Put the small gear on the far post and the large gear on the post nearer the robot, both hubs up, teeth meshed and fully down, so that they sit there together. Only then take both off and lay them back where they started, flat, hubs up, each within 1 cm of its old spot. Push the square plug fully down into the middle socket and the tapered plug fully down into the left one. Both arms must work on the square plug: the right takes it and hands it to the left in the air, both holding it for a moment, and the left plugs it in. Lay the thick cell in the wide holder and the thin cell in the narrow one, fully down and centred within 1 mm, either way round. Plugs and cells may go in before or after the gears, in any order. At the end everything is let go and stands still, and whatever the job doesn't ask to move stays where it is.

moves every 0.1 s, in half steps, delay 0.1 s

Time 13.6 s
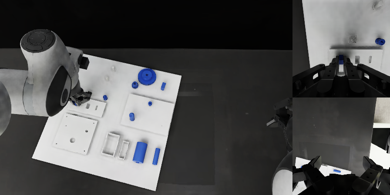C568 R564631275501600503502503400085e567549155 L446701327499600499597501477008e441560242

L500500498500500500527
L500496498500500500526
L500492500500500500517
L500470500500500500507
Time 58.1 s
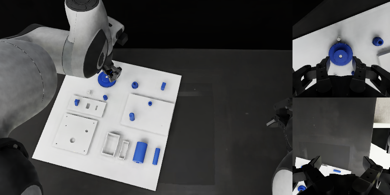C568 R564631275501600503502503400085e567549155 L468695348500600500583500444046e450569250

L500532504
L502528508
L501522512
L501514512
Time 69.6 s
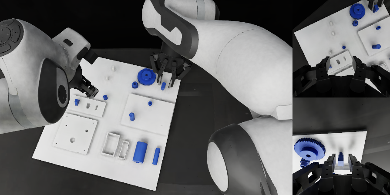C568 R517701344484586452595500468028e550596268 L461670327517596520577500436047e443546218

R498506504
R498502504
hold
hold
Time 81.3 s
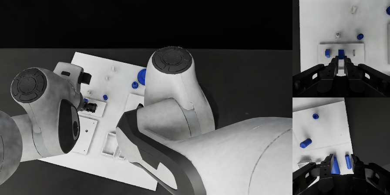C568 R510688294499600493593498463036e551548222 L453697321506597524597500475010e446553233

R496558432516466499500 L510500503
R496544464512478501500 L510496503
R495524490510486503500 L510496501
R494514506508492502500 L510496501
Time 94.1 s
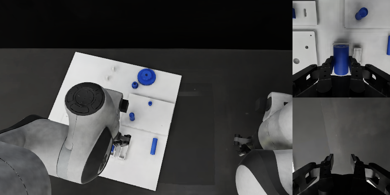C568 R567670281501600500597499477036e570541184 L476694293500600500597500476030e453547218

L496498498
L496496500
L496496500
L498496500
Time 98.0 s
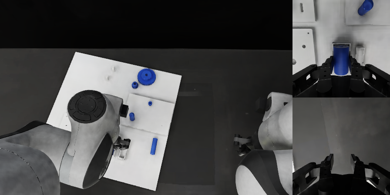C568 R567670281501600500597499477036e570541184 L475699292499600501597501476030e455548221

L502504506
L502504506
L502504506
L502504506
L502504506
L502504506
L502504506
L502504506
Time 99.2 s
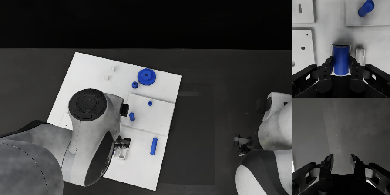C568 R567670281501600500597499477036e570541184 L475700292499600500597501476030e455549222

hold
hold
hold
L500500500500500500514
L500500500500500500513
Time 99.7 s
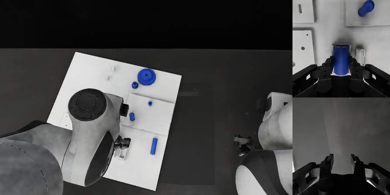C568 R567670281501600500597500477036e570541184 L475700292499600500597501476030e456549223

L500500500500500500513
L500498500500500500507
L500496500
L500494500
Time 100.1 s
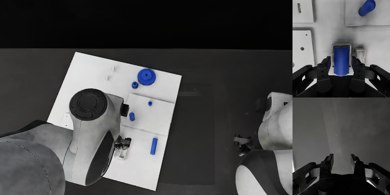C568 R567670281501600500597500477036e570541184 L475700292499600500597501476043e456549223

L500494500
L500494498
L500494498
L500494498
L500494498
L500490498
L500486498
L498464496
L498444494
L507426490
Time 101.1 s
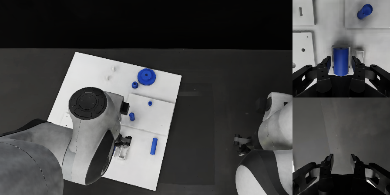C568 R567670281501600500597500477036e570541184 L476698294500600501597500476043e454548221

L515416489
L555438487498496504500
L595462486500494504500
L633500484498492504500
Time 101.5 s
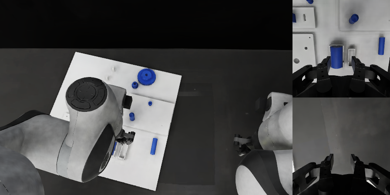C568 R567670281501600500597500477036e570541184 L482687294502600502597498477043e453546215

L655530483498492506500
L635546490496492508500
L610554498496494508500
L562546508498494508500
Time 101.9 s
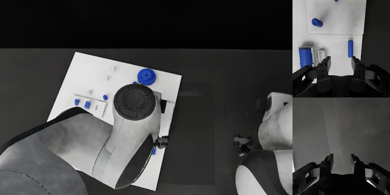C568 R567670281501600500597500477036e570541184 L504689290503600501598498479043e458547216

L525532512498496506500
L503520512500496506500
L497512510500496504500
L496508508
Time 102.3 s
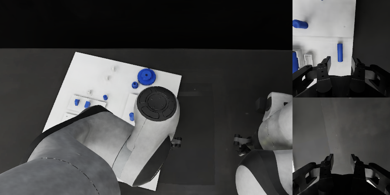C568 R567670281501600500597500477036e570541184 L508692290502600501598498480043e463550220

L496508508
L496508506
L496508504
L498506502
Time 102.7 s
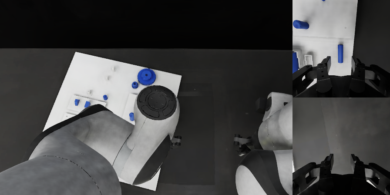C568 R567670281501600500597500477036e570541184 L508693291501600501598499482043e463550220

hold
hold
hold
hold
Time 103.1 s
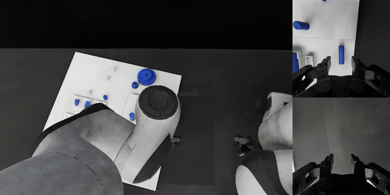C568 R567670281501600500597500477036e570541184 L507694292500600501598500481043e463550221

hold
hold
hold
hold
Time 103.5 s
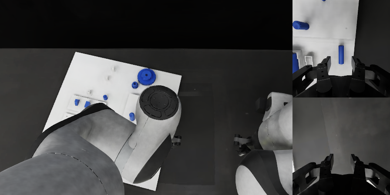C568 R567670281501600500597500477036e570541184 L508694291500600501598500481043e464550221

hold
hold
L498502500500500500486
L498508498500500500486
L498520498500500500489
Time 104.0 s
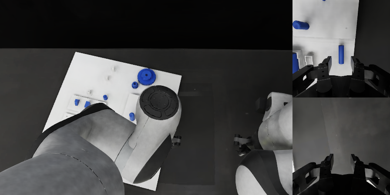C568 R567670281501600500597500477036e570541184 L508694291500600501598500481031e464551221

L498532498
L500544498
L502550500
L504546502
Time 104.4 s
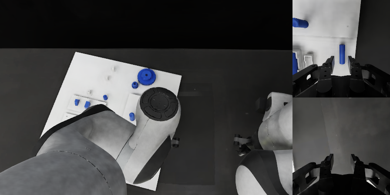C568 R567670281501600500597500477036e570541184 L507697291499600499598501481029e465552222

L506540504
L508526506
L510516507
L512510507
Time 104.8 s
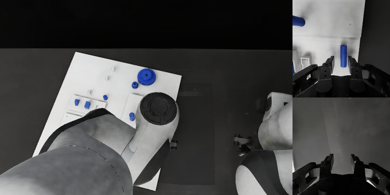C568 R567670281501600500597500477036e570541184 L506701290498600499598502481029e467553225

L510508507
L510508505
L508508502
L506506500
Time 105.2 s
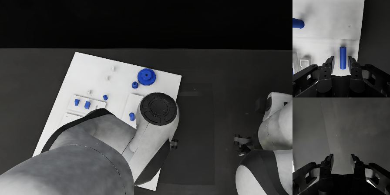C568 R567670281501600500597500477036e570541184 L507702291499600501598501481029e467554225

L504504500
hold
hold
hold
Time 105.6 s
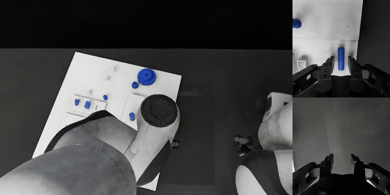C568 R567670281501600500597500477036e570541184 L508702291500600501598501482029e468554225

hold
hold
hold
hold
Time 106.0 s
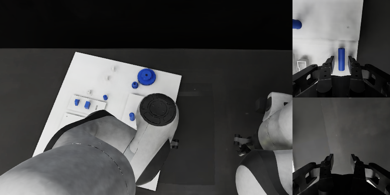C568 R567670281501600500597500477036e570541184 L507702291500600501598500481029e467554226

hold
hold
L500498498500500500471
L500498498500500500471
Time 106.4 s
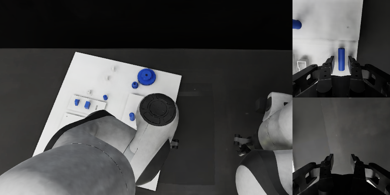C568 R567670281501600500597500477036e570541184 L507702291500600501598500481026e467554226

L500498498500500500474
L500496498500500500484
L496488498500500500487
L494480498500500500487
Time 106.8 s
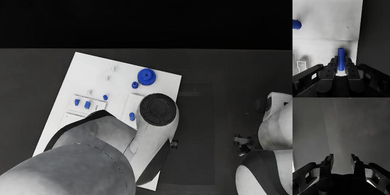C568 R567670281501600500597500477036e570541184 L508702291500600501598500481013e467554225

L466460494500502500487
L438438490500504502490
L401436484498506502490
L375440477498508502490
L376468471498508502490
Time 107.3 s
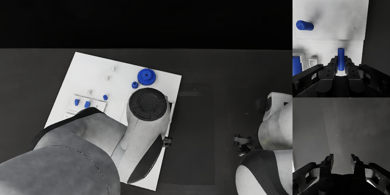C568 R567670281501600500597500477036e570541184 L499696293501600501598500479013e462551222

L390496467498508502490
L428514470500506502490
L463520476
L487514483
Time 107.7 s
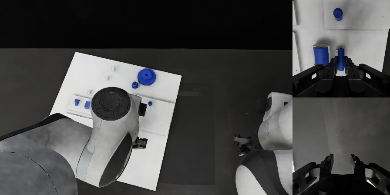C568 R567670281501600500597500477036e570541184 L485696290500600500597500477013e457548220

L497508490
L498504494
L498504494
L498504494
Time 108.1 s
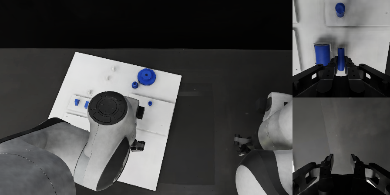C568 R567670281501600500597500477036e570541184 L485697290500600500597500476013e456548220

L498504494
L498504494
L498502494
hold
hold
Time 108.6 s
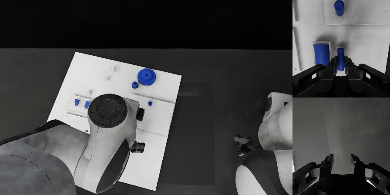C568 R567670281501600500597500477036e570541184 L485698289500600500597500476013e457548220

hold
hold
hold
hold
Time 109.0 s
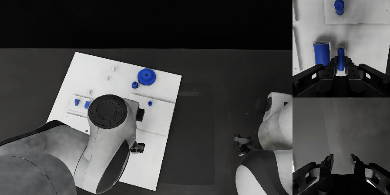C568 R567670281501600500597500477036e570541184 L485698289500600501597500476013e457548220

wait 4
L498500500
hold
L498502500
L498504500
L498506500
L498510500
L498512498
L498514498
L500514500
L500514500
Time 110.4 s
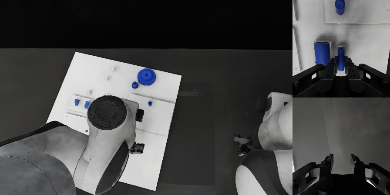C568 R567670281501600500597500477036e570541184 L485698288500600501597500476013e457548220

L500512502
L500512502
L500512502
L500512502
L500512500
L502508500
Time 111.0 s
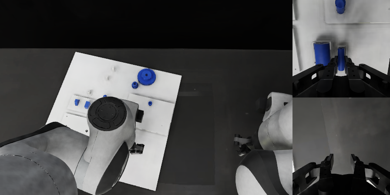C568 R567670281501600500597500477036e570541184 L484699288500600501597501476013e457549220

L502504502
hold
hold
hold
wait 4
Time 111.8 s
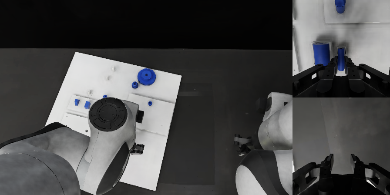C568 R567670281501600500597500477036e570541184 L485700288500600501597501475013e458549221

hold
hold
hold
hold
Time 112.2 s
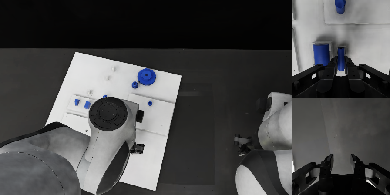C568 R567670281501600500597500477036e570541184 L485700289500600501597500476013e458549221

hold
hold
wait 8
L500498500498498500514
L500498500498498500508
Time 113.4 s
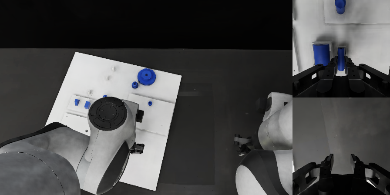C568 R567670281501600500597500477036e570541184 L485700289500600501597500476013e458549221

L500498500500500500508
hold
hold
hold
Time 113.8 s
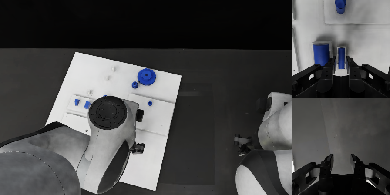C568 R567670281501600500597500477036e570541184 L485700289500600500597500476021e457549221

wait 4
L498496498
L498494498
L500480498
L500464498
L498444498
L496428498
L482422497
L466424496
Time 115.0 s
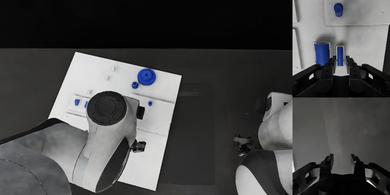C568 R567670281501600500597500477036e570541184 L486692289501600500597499475021e454546216

L446440495
L430458492
L433478488
L439490484
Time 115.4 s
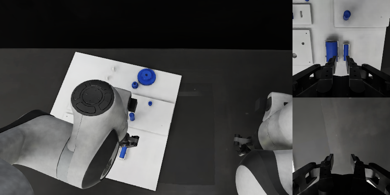C568 R567670281501600500597500477036e570541184 L479685290501600501597499477021e449544210

L459496486
L477498487
L487496489
L491496489
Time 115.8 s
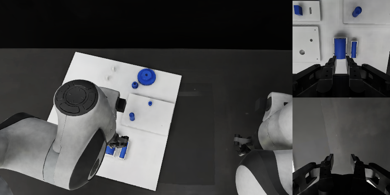C568 R567670281501600500597500477036e570541184 L475685290501600500597499477021e447543209

L490496491
L490496491
L492496492
L494496494
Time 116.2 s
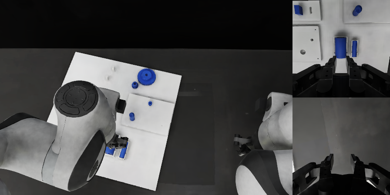C568 R567670281501600500597500477036e570541184 L474685289500600500597500475021e447543208

L498498496
hold
hold
L504502500
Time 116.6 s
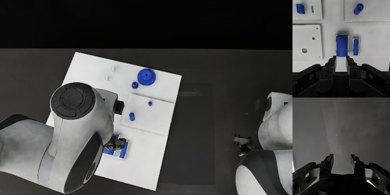C568 R567670281501600500597500477036e570541184 L473684288500600501597500475021e446543207

hold
hold
hold
hold
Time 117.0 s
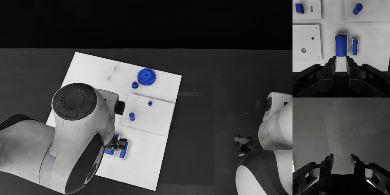C568 R567670281501600500597500477036e570541184 L474684288500600501597500476021e446543207

hold
hold
hold
hold
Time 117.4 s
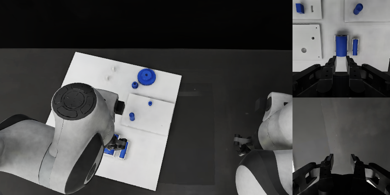C568 R567670281501600500597500477036e570541184 L474684288500600501597500476021e446543207

hold
hold
hold
hold
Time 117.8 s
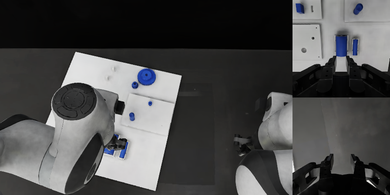C568 R567670281501600500597500477036e570541184 L474684288500600501597500476021e446543207

hold
hold
hold
hold
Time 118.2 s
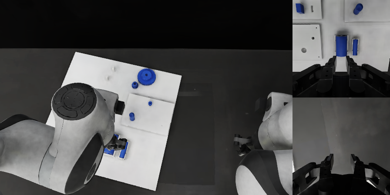C568 R567670281501600500597500477036e570541184 L474684288500600501597500476021e446543207

done
